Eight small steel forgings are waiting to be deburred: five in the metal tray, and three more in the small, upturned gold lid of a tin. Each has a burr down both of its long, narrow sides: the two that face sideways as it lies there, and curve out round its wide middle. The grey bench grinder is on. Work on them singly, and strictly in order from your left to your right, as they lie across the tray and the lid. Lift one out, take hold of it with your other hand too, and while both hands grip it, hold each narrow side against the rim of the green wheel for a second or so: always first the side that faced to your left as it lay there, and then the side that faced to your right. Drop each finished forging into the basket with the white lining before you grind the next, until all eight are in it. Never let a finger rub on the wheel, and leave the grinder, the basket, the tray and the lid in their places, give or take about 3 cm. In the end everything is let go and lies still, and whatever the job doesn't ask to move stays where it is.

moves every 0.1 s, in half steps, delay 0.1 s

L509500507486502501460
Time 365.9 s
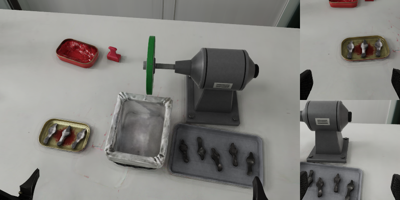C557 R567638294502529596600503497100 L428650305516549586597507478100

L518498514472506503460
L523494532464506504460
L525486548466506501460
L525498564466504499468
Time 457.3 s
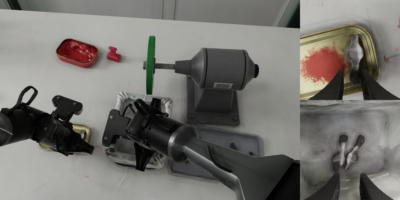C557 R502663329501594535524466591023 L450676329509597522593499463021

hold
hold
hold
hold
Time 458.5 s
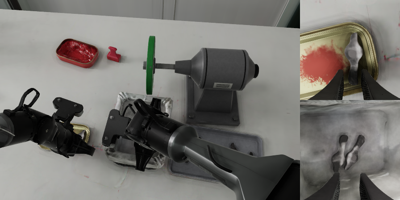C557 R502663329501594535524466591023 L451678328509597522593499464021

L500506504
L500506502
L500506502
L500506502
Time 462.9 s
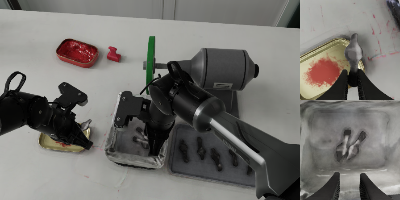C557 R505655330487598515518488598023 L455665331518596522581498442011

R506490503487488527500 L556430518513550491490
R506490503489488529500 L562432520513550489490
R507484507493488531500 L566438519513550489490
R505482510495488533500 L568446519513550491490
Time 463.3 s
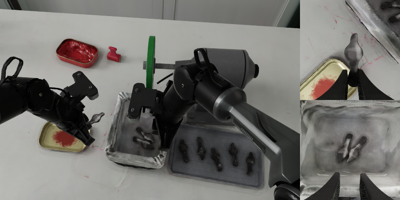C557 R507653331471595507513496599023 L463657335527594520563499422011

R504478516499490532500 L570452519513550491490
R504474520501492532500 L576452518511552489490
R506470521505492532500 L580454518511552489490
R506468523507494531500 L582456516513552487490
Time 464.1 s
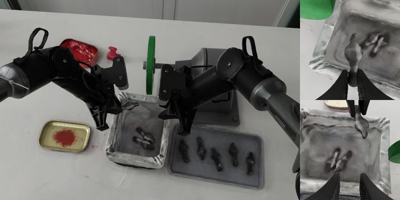C557 R509646338443582509508494600023 L482652343544589511516504401011

R503484510505498512500 L548466499507528489490
R503484510505500512500 L544466499507524489490
R503488510503500512500 L540466498507520491490
R501490506503500508500 L532468495507514493490
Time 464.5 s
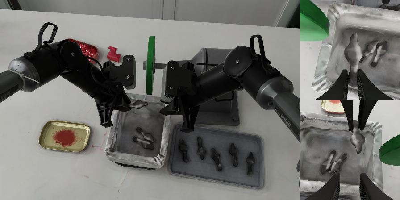C557 R510644340439578512508491599023 L488651344548587507503506400011

R501490506503500508500 L532468495505514493490
R501490506503500508500 L532468495505514491490
R503490508503500510500 L534468497507516491490
R505488510503500510500 L534466495507516491490
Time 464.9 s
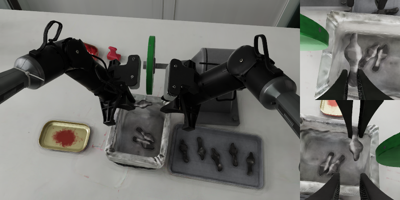C557 R510643341437576513508490599023 L490651345550587505498507400011

R503490508503500508500 L529466493505514491490
R500492504 L523468492503510494490
R498494502 L519468492503506494490
R498496502 L517470492503504494490
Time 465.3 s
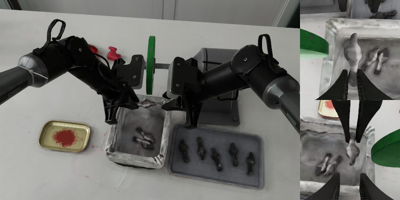C557 R511642342435575514508488599023 L492651345551586504493508401011

R498496502 L515470492504504496490
R500496502 L515470492504504496490
L514472495504504496490
L508478495
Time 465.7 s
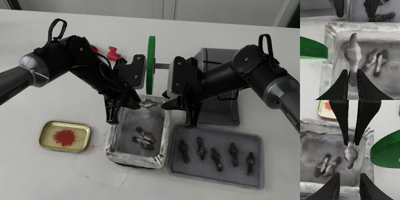C557 R511642342434574514508488599023 L494650345552585503492509401011

L504482498
L502490500
L500496500
hold
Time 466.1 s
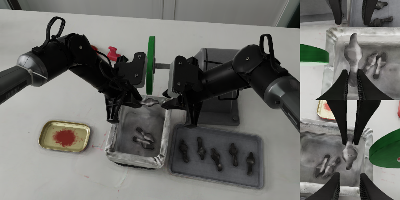C557 R511642342434574515509488599023 L494647344553585504491510401011

hold
hold
hold
hold
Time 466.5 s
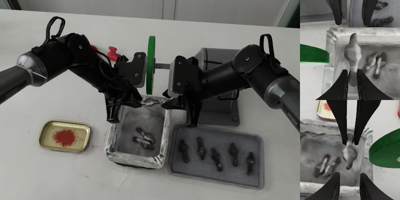C557 R511642342434574515509488599023 L494647344553585504491510401011

hold
hold
hold
hold
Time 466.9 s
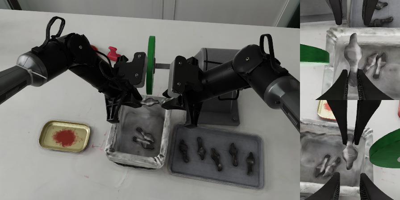C557 R511642342434574515509488599023 L494647344553585504491510401011

hold
hold
hold
hold
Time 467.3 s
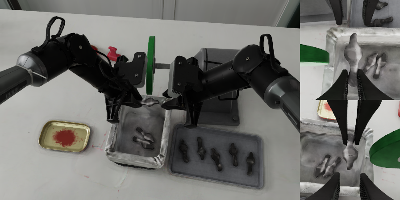C557 R511642342434574514509488599023 L494647344553585504491510401011

hold
hold
hold
hold
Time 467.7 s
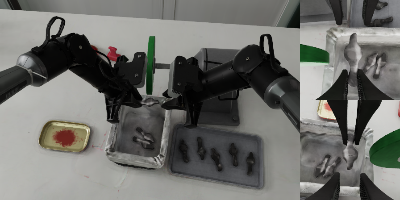C557 R511642342434574514509488599023 L494647344553585504491510401011

hold
hold
hold
hold
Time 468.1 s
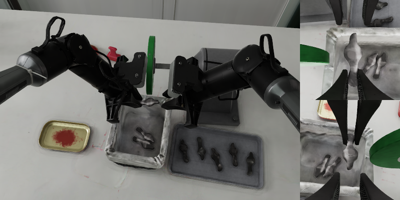C557 R511642342434574514509488599023 L494647344553585504491510401011

hold
hold
hold
hold
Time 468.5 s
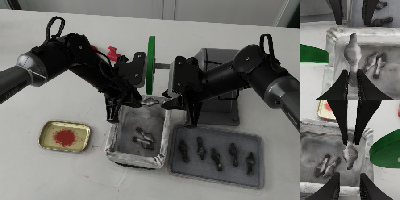C557 R511642342434574514509488599023 L494647344553585504491510401011

hold
hold
hold
hold
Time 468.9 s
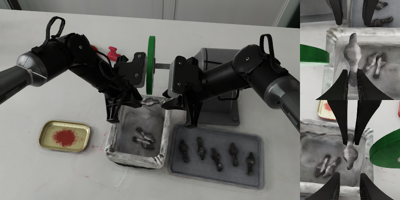C557 R511642342434574514509488599023 L494647344553585504491510401011

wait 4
R490508501
R484516504502502498500
R484516504
R483520506
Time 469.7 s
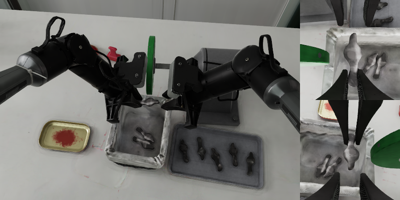C557 R511642342434574514509488599023 L494647344553585504491510401011

R483520506502504498500
R484516506
R488512505
R492508505
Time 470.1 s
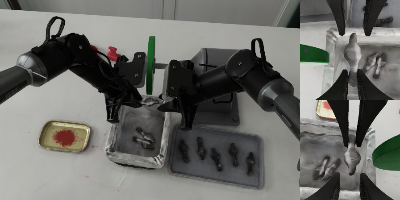C557 R509644342435574516509487599023 L494647344553585504491510401011

R494506505
R494506505
R494506505500502500477
R496504502500502500477
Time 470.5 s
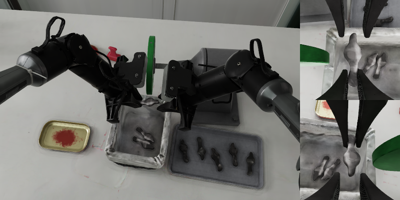C557 R508645342435574516509487599016 L494647344553585504491510401011

R498502502500500500491
R498502500500500500495
R498502500500500500495
R498502500500500500495
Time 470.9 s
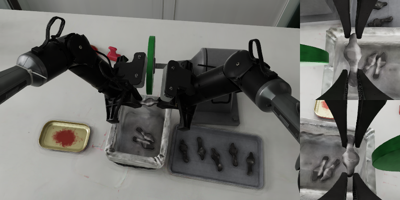C557 R508645343435574516510487599006 L494647344553585504491510401011

R497500506 L501496506498500502490
R497498512498500504495 L499494510
R497498514 L499492512498498504490
R497498514498498504495 L501494512
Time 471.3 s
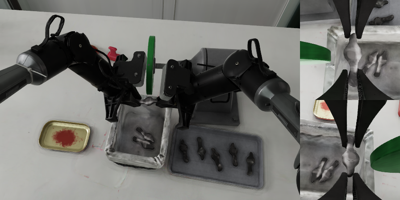C557 R507645344434574516510487599006 L493647345552585504491510401011

R499496514496498504495 L503492512496498504490
R501498510 L505494510
R502498504 L507494505
L508496501
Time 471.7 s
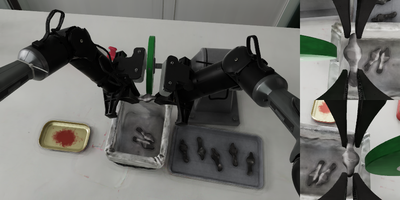C557 R507645345433573515510488599006 L493646347550587503491509401011

L508496501
L508498501
L508496501
L508496501
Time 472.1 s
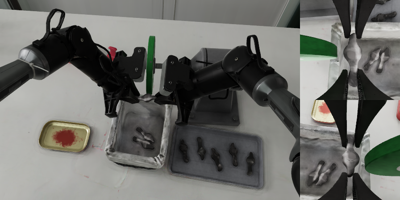C557 R507645346433572515510489599006 L493646347549587503491509401011

L506498499
L506498499
L504498500
hold
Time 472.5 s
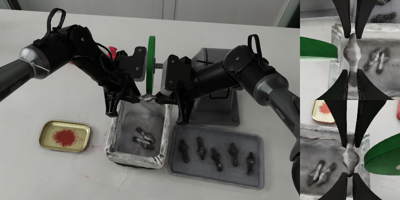C557 R507645346433572515510489599006 L493646347549587503491508401011

hold
hold
hold
hold
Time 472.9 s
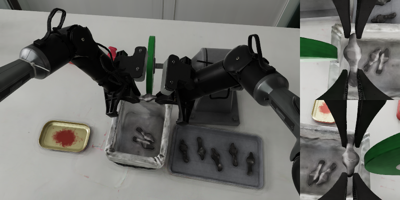C557 R507645346432572515510489599006 L493646347549587503491508401011

hold
hold
hold
hold
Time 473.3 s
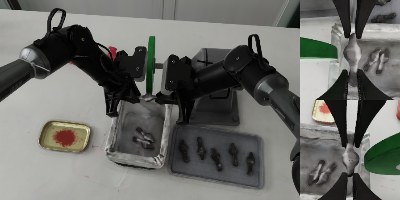C557 R507645346433572515510489599006 L493646347549587503491508401011

hold
hold
hold
hold
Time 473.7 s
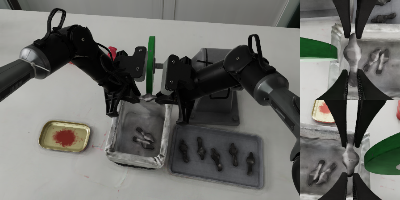C557 R507645346433572515510489599006 L493646347549587503491508401011

R503498508 L503498506
R506498516 L505498514
R504498516 L505498514
R501500512 L501500510
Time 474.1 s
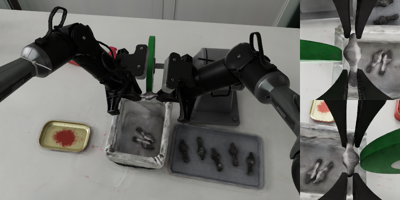C557 R508644347433573515510488599006 L494646349550587503491509401011

R497500506 L499500506
R496498504 L497498506
R496498504 L497498506
R496498504 L496498504
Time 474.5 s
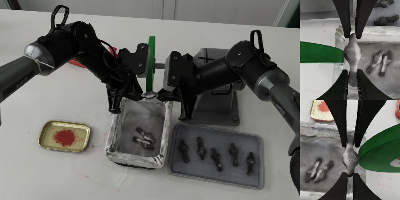C557 R509645347433573514509490599006 L494646349550587502492507401011

R496498504 L497498506
R496498504 L496498504
R497498506 L497498506
R497498506 L497498506
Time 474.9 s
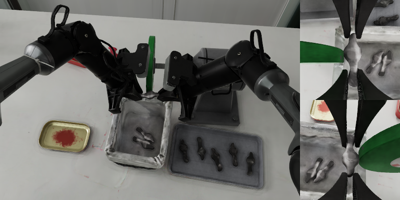C557 R508645348433573513509490599006 L494646349549587501491506401011

R498498504 L499498506
R499496506 L498496504
R499496506 L498496504
R498496504 L499496506
R499496506 L499496506
R499496506 L499496506
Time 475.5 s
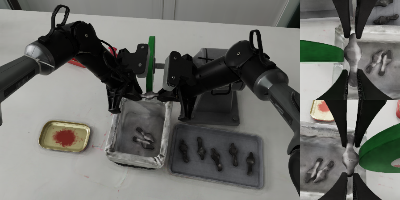C557 R508645348433573513509491599006 L494647349549587501491506401011

R499496506 L501498506
R501498506 L501498506
R500498496 L500500496
R499498486 L499500486
R498482476508500499495 L497484474506498497490
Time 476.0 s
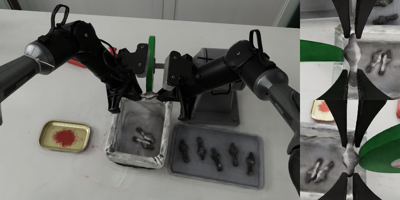C557 R508645348433573513509490599006 L494647349549587501491506401011

R499464466510500499495 L498466464510498497490
R499438470512498499495 L501438468512498497490
R502422478512498497495 L502422476512498499490
R504412502514498497495 L504414502514498499490
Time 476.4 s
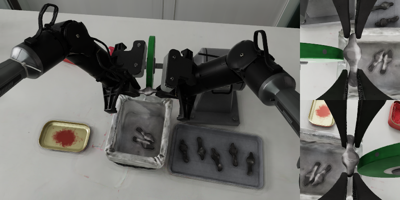C557 R507637346433571521510480598006 L493639348551585510491517402011

R504406524516498494495 L506406521514496497490
R507416548516498494495 L508416543514498497490
R508428561514498495495 L508430559514498497490
R509460567510498495495 L511460565510498497490
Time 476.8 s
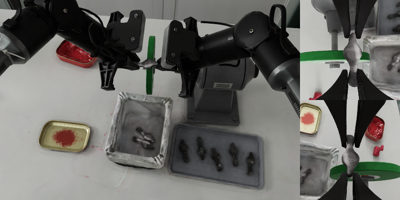C557 R508619355434568532509465593006 L493621356553581523492532406011

R509484567505498493495 L513484567506498499490
R510500555503498494495 L512500555502498500490
R510514557503498494495 L512514555502498500490
R509522563503498494495 L512524561504498500490
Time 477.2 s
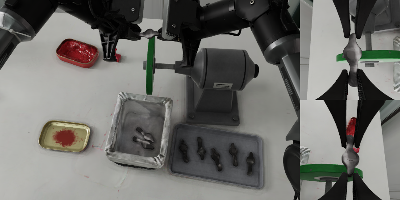C557 R508612368435566539508455589006 L494614370554578532493542410011

R509528565503498494495 L512528563504498498490
R511540565505500493495 L514540563506500497490
R512546561505500493495 L516548559506500497490
R513546551505500493495 L517548549504500498490
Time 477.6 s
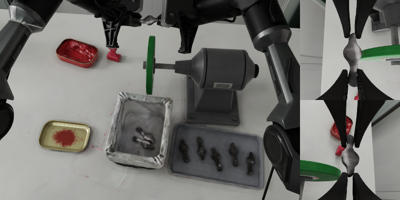C557 R508614381436563543507449586006 L494616382555575538494549413011

R512548539503500494495 L516550537504500498490
R513546527503500494495 L515548525502500498490
R510544521503500494495 L512546519502500498490
R510544515 L511546513
